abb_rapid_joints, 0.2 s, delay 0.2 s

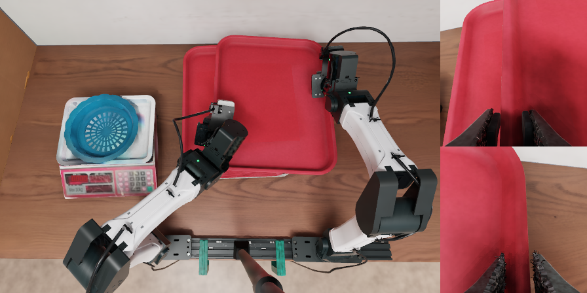R joints 4 101 76 -19 12 -6, 491 -255 186, 71 -17 -69, -2 -97 22, 16. L joints -43 80 53 -16 -36 -15, 346 77 209, 84 5 -53, -7 -98 -21, 16. Camera 32 45 916, 31 2 -95, 1 -100 -2
T_ROB_R: MoveAbsJ [3.9,101.1,76.1,-19.3,11.8,-5.8], vmax, fine, tool0;
T_ROB_R: g_MoveTo 16.2;
T_ROB_L: MoveAbsJ [-43.2,79.7,53.3,-16.1,-36.3,-14.8], vmax, fine, tool0;
T_ROB_L: g_MoveTo 15.7;

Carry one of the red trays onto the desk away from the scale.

T_ROB_R: MoveAbsJ [-6.9,95.5,71.7,-17.3,2.8,-9.8], vmax, fine, tool0;
T_ROB_R: g_MoveTo 0.0;
T_ROB_L: MoveAbsJ [-51.8,88.5,61.8,-20.2,-42.0,-23.7], vmax, fine, tool0;
T_ROB_L: g_MoveTo 0.0;
